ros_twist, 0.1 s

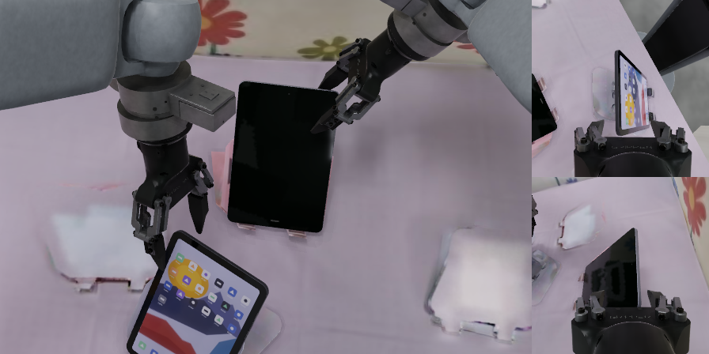R 615 -41 135, -13 55 -82, 98 -4 -18, 66. L 397 114 158, -44 -9 -89, -80 48 35, 72. Camera 95 -13 1017, 42 3 -90, 8 -100 0

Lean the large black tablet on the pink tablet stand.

right_twist: {linear: {x: 0.012, y: -0.090, z: 0.134}, angular: {x: 0.02, y: 0.00, z: -0.04}}
right_gripper: {position: 0.080}
left_twist: {linear: {x: 0.084, y: 0.012, z: 0.153}, angular: {x: -0.15, y: -0.32, z: 0.12}}
left_gripper: {position: 0.102}
